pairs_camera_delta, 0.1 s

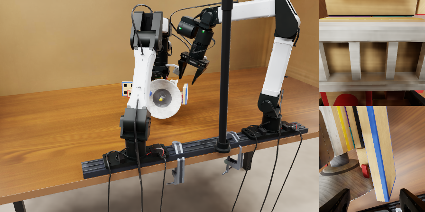R 107 -105 1078, -31 87 38, 88 41 -24, 50. L 2 -79 1171, -2 98 19, -14 19 -97, 63. Camera 517, -1 -92 -40

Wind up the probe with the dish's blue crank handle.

R: position x=+3 y=+3 z=-4 rotation rx=-0.9 ry=-0.2 rz=+0.8 grip=+1 | L: position x=+6 y=+12 z=+0 rotation rx=-3.2 ry=+1.3 rz=-0.2 grip=-40
